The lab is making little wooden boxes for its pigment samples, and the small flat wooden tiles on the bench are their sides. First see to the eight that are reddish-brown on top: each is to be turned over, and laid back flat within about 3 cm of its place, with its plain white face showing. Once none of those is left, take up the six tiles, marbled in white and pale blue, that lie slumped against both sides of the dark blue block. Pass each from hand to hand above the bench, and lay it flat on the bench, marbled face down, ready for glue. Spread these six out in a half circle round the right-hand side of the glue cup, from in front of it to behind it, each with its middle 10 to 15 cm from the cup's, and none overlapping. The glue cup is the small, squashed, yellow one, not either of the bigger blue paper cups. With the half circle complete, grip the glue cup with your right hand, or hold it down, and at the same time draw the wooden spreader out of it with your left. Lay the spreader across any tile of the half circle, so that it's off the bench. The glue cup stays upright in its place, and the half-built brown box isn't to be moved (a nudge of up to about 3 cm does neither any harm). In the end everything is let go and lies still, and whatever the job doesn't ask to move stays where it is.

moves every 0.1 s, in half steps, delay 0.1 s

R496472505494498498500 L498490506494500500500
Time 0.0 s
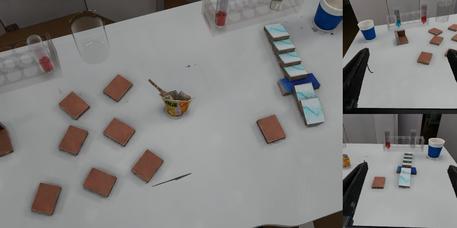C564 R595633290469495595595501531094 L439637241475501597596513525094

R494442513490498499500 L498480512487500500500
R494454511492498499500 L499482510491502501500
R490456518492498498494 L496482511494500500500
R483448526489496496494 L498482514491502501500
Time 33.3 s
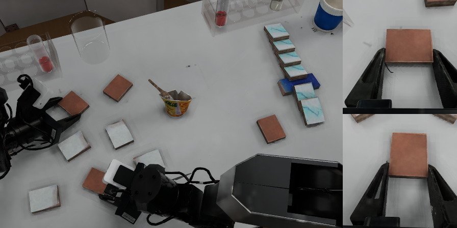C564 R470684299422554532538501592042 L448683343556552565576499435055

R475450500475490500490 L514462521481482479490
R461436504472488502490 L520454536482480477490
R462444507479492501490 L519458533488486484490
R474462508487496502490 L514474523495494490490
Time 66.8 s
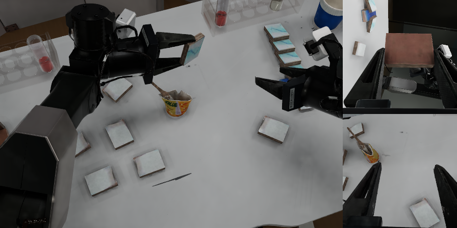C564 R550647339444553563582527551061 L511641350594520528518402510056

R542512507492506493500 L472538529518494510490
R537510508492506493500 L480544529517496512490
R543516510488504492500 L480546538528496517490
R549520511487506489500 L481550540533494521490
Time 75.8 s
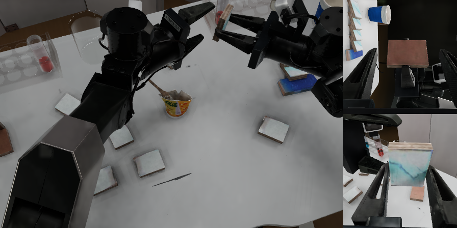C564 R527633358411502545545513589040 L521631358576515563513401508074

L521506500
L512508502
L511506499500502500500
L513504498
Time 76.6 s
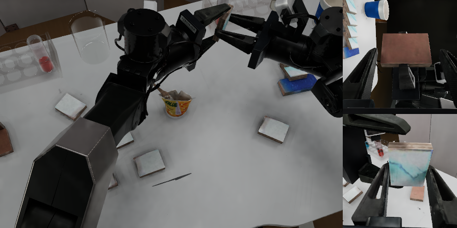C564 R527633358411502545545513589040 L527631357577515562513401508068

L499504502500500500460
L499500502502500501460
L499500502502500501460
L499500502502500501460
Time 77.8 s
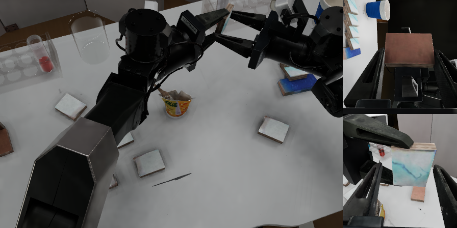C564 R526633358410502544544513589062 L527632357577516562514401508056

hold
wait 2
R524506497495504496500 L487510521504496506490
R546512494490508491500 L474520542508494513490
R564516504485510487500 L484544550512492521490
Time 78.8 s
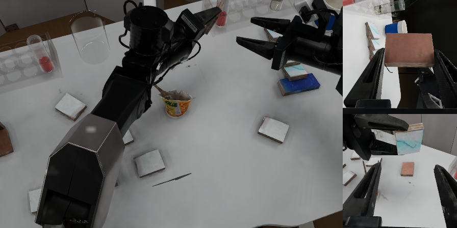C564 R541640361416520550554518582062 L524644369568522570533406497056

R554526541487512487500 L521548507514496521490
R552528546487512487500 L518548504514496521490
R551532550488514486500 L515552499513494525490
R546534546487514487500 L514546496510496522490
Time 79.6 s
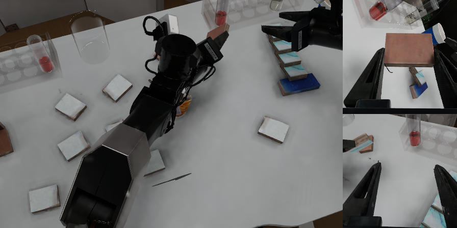C564 R558653377432545557571521568062 L529661369554528580563424485056

R531534540485518482500 L505540491512496533490
R531538540483520480500 L507542490512494535490
R529538534483520480500 L511542487511494537490
R522534528483520482500 L508540488509496538490
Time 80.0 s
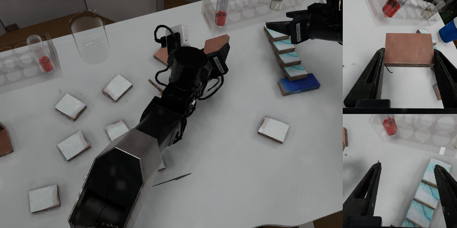C564 R564660384447560560582517555062 L528667368542532585580443482056

R519532527483520482500 L506534489509496537490
R507518517491510489500 L504524493503498522490
R503516511491510489500 L504520493503500522490
R507520511488516486500 L501520496505498529490
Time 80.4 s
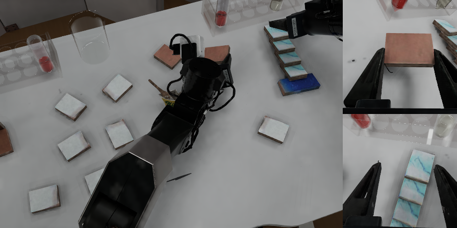C564 R567665387460570559589514544062 L529672367534535587590460482056

R501516509490512491500 L504516495503498522490
R500514506492510491500 L508516494503498522490
R503514505491512489500 L503514497503498524490
R500516506492512487500 L504514495503500524490
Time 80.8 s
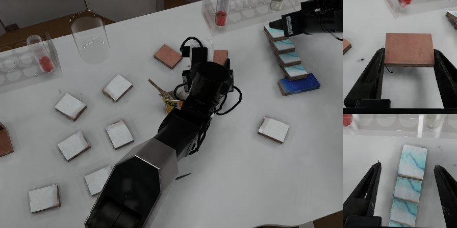C564 R569668389472577558593509534062 L528675366525538589596476483056

R498510506494506492500 L503510497501500515490
R497512503494508492500 L503510497501498517490
R501514503491514489500 L503512499502498526490
R497516501492514487500 L505514497502500526490
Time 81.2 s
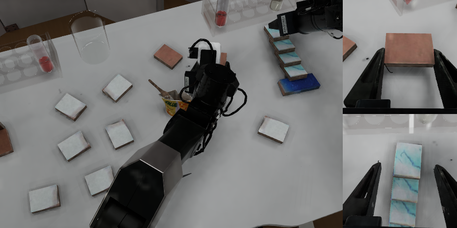C564 R569670389482581555596503526062 L528676366518540590598491484056

R496508501496506492500 L508510496501500515490
R496502501 L505506497
hold
hold
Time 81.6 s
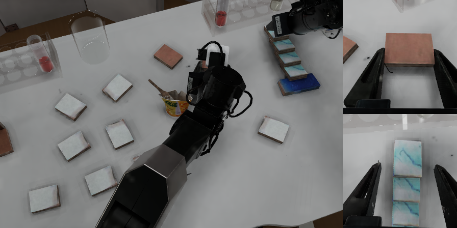C564 R569672389488584554598500522062 L529678366515540590599499484056

hold
hold
hold
hold
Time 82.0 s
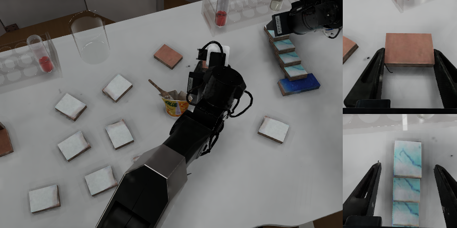C564 R569672389488583554598500522062 L529678366514540590599500484056

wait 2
R499520508496502499500 L500510500
R496538518494502498500 L500522500
R498544518492500499500 L500526500
R500540513492500499500 L498524499
R499528508 L500518500
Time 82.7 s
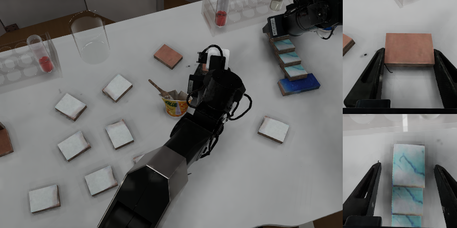C564 R568679392489586550598500522062 L529682366514540590599500484056

R498522506 L500514500
R499514502498500499460 L500508500501500498514
R500506500500500500460 L500502500501500498514
R499500502500500500460 L500500500500500500511
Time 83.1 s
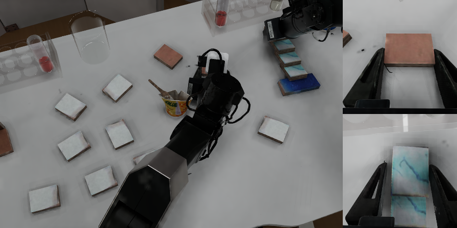C564 R568682393489587549598500522044 L529684366514540590599500484062

R500498500500500500460
R500498500500500500460
R500498500500500500460
hold
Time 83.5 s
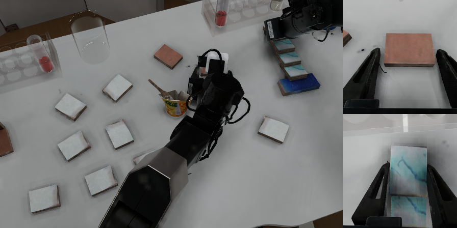C564 R568682393489587549598500522040 L529684366514540590599500484068

R499478497497504510490 L502474501502498492500
R497458495492508518490 L502446501504494487500
R496434486486514525490 L509414499509490478500
R495418482484516529490 L516396495514488471500
R486412466484516529490 L521400488514490469500
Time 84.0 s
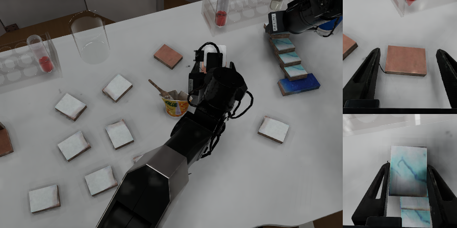C564 R566673389479589540598518513040 L530671366513534593599487491068

R483414455484518529490 L520412483512490470500
R476420444480516529490 L516424478512490470500
R472426438480514529490 L514430475514492471500
R472440438479514527490 L514440471512492470500
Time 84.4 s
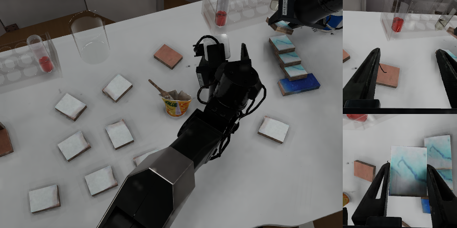C564 R562659379464588531592538496040 L533655362513523597594467495068

R472448436477514524490 L514446469512492470500
R472460438474514523490 L513456466514494469500
R470464442473512525490 L511462466514494469500
R474470450472512522490 L507474466512496470500
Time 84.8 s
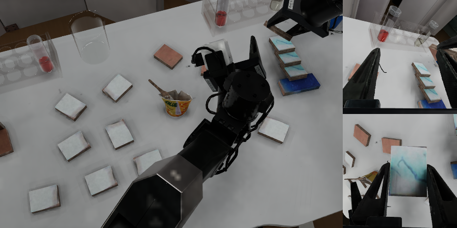C564 R557650367451585519582552478040 L535646356511511599585447497068

R475474452470514522490 L509476467512496470500
R476478459470512520490 L507482466512496468506
R479478462472512521490 L509486467512498468506
R479482466470512520490 L508492469512500470505
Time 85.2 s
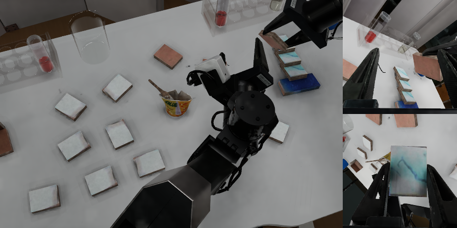C564 R552646359440580507571557458040 L536642350509500600571430493073

R481484469469512519490 L505492472514500469500
R481488473465510516490 L504496474514500469500
R484492478469508513490 L507502479511500472500
R489498488480506508490 L506510487506500483500
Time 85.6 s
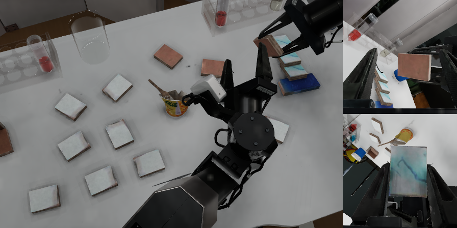C564 R549643353432573495561554443040 L537639345508489599555418486075

R492498491480506508490 L506510489507502485500
R491496489478506510490 L505506491509502480500
R490498491476506509490 L507508492509502480500
R489498490474506508490 L510510495509502480500
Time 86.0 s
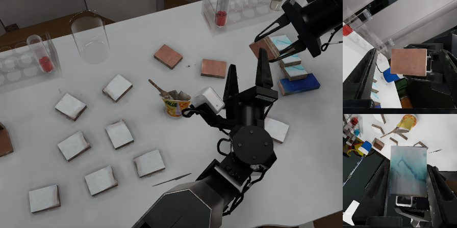C564 R546642350427567488556548433040 L538640343507483598544412481075

R488498492472506510490 L511504499510504476500
R490500493476506509490 L510502503509504480500
R496502499488504505490 L506504502506502489500
hold
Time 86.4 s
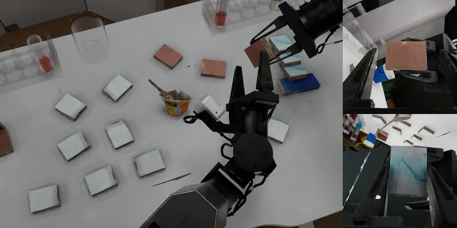C564 R544642348422560480550540423040 L540641343506476597532408475075

hold
hold
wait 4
L508500509
L512502514500498500500
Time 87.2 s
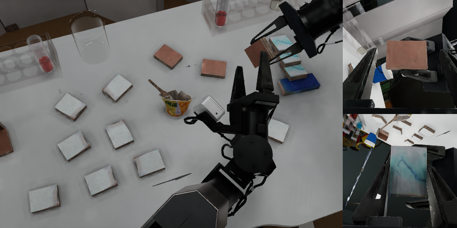C564 R544642348422559480550539423040 L540640343506475597531408475075

L512504514
L511506512500496500500
L506504508
L508504507
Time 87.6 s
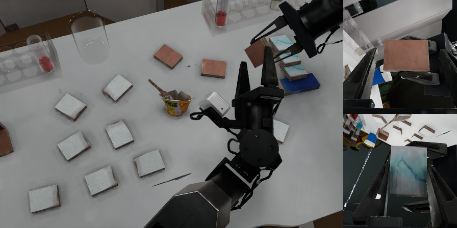C564 R544642348422559480550539423040 L542641346504475597530408475075

L510504509500498500500
L511504510
L508504507500496500500
L503504503499498502460
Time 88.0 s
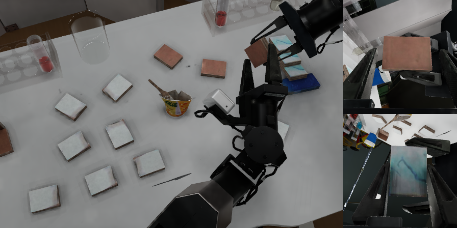C564 R544642348422559480550539423040 L544641347503474597529408474075

L502502501499500502460
L499500502499500502460
L499500502499500502460
L499500502499500502460
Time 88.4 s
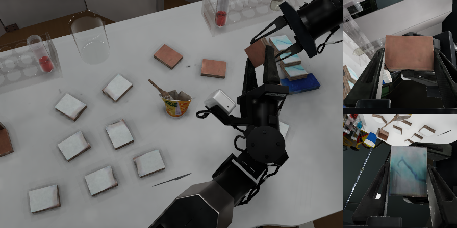C564 R544642348422559480550539423040 L544641347502474597529408475056

L500500500499500502460
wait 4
R500500500500500500523
R500500500500500500523
R500500500500500500519
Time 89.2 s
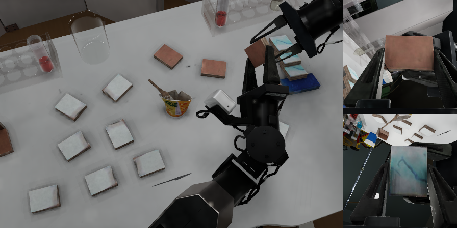C564 R544642348422559480550539423051 L544642347502475597531408475056

hold
hold
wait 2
R525506508506496496500 L482502492496498505490
R550510516513494492500 L464506482492498512490
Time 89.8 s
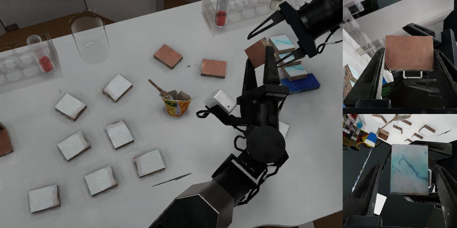C564 R545642348422560480551540424062 L544642347503476597531408476056

R569520520520496490500 L462516488489498520490
R573524515522494490500 L466526500488498524490
R563520508518494491500 L473532506487498521490
R558522516521494488500 L482540509484500524490
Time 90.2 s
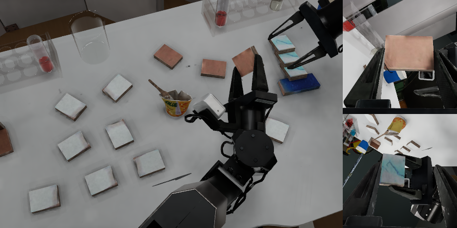C564 R557646352427567484557546432062 L538646345504483598543411483056

R557530527526490485500 L491542514482502530490
R541524522518494491500 L492528512489500522490
R530526531518494489500 L492530512489500522490
R526538542524488485500 L496540513484502529490
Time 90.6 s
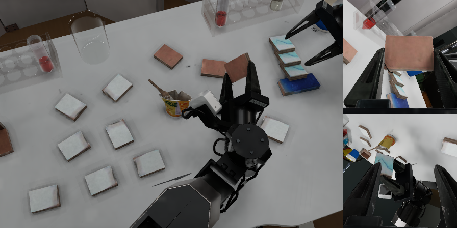C564 R566651356434575491565551443062 L537654347507494600557418491056

R520538550527484481500 L498544514481504534490
R515536551527484481500 L497538516481506534490
R506530548527484481500 L498532514483506532490
R502528545527482481500 L498526512484506531490
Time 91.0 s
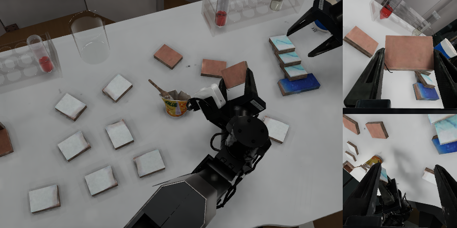C564 R571658367446584501577550461062 L537664350511511599577436499056

R496526539526480479500 L499524510484508531490
R495524536524480478500 L499522508483510532490
R493522529524480478500 L498520508484512531490
R493522527522480478500 L498516508484512531490
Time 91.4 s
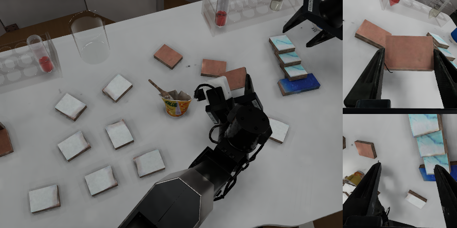C564 R572663374457590509587544479062 L537670350513524596588452500056

R493520521520480477500 L498516508484512531490
R491520520520478477500 L498514508484514529490
R493522515519478475500 L498514506486516529490
R493520510516480476500 L496514505487514527490
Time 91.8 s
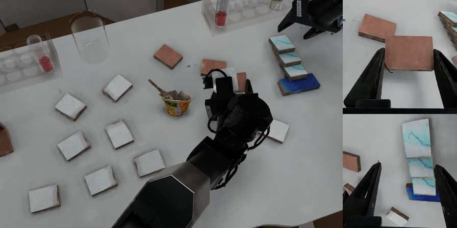C564 R572667379473594520596527500062 L537674351516540590597475493056

R492512504509488486500 L498506506491508516490
R493506502509488486500 L499508504491510514490
R498508506512484481500 L497512501489514520490
R493508502509486484500 L495510503490512518490
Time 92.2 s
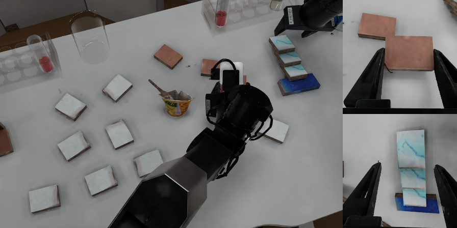C564 R571670381482595524598517509062 L538676351518547586598486487056

R494508500509484480500 L497510503489514520490
R497510501512480475500 L499512504488518525490
R494506498509486484500 L499508504491510516490
R494502494502494494500 L496500505
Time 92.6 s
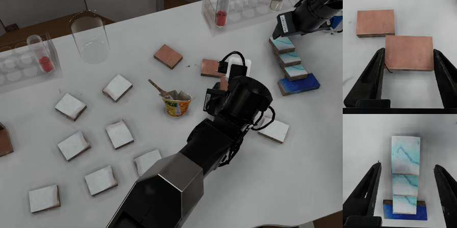C564 R571672382492595530598502520062 L537678351519557580597499478056

R499496497 L497498503
R498496499
hold
hold
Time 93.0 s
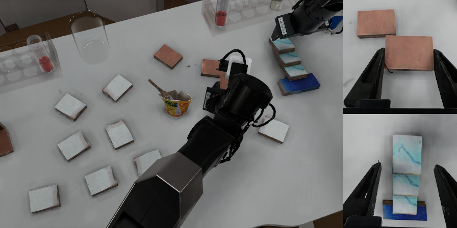C564 R571672381493595530598500522062 L537678352519558580597500478056

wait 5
R499518508497500501500 L501510498
R500540515496500501500 L501520498
R500552513492502499500 L499524497
R499552508490502499500 L499524496
R500538506494500498500 L499518497
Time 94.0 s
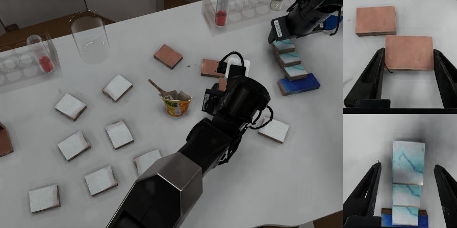C564 R570678383494596527598499522062 L537681352519557580597500478056

R501530504 L501514498
R502518501497502501460 L501508498500502500514
R503512499497502501460 L501506498500502500514
R503510499498502499460 L500504500500500500511
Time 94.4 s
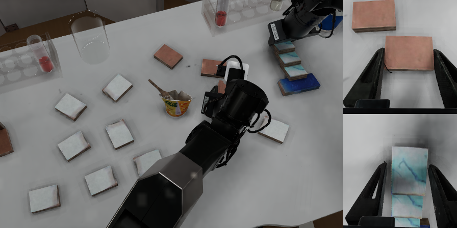C564 R570681384494596526597499522044 L537683351519558579597500477062

R503508499498500499460
R503508499497500501460
R503508499497502501460
R501508498
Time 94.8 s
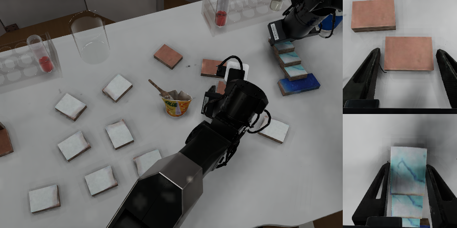C564 R570681384494596526598500522040 L537683351519558579597500477068

R499484497499506508490 L498478499504500495500
R496458494499510516490 L498456499507500490500
R487422487500514527490 L493430502511502480500
R480394485502520532490 L490414505514504475500
R471388480504520535490 L481416507515504473500
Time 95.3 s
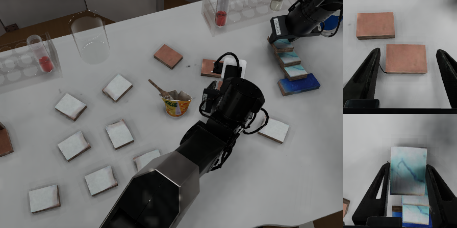C564 R567674381484596524598514514040 L537675351525551582597492475068

R464398474502520534490 L480426504513504473500
R464416467498518533490 L479436501512504475500
R463426465495518534490 L480440502512504475500
R462436467493518534490 L480446504511506472500
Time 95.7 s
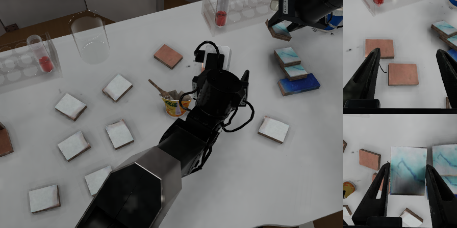C564 R561657376464590526593537498040 L533661352537538585593477470068

R460440468495516534490 L482448505511506472500
R462448469493514534490 L480454504510506474500
R464454467491514533490 L484456503510508474500
R467460473490514532490 L486460504510508474500
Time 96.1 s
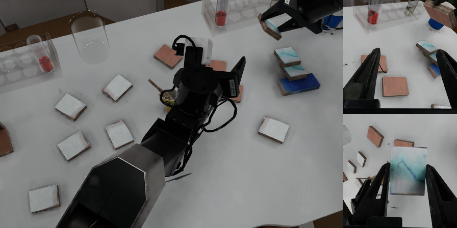C564 R553648371447581525580558483040 L530651353547523585585462463068

R469462473489512534490 L486462506510508474500
R469466478489512534490 L486466504510510474505
R473470479487512534490 L488470505508510475505
R475474479485510533490 L490474505508510475505
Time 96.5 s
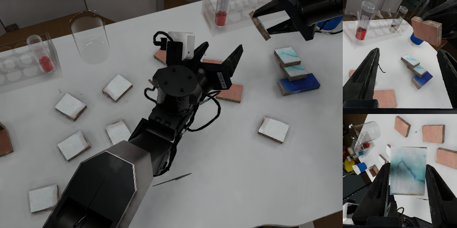C564 R546642366429566524558574467040 L528642354557505582572449453072

R475476479485508533490 L492480506508512475500
R478478483483508532490 L494484504508512475500
R480478483484508531490 L496484507508512475500
R482480486484508531490 L500482506508514475500
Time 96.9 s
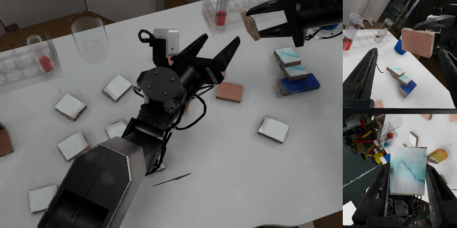C564 R542639363418553521540579454040 L527638355563492578560441446074

R485482487484506531490 L502484507507512477500
R490488491489502520490 L501490504504506487500
R492490493490502518490 L505494504506508487500
R489486494486502523490 L510490503506512481500
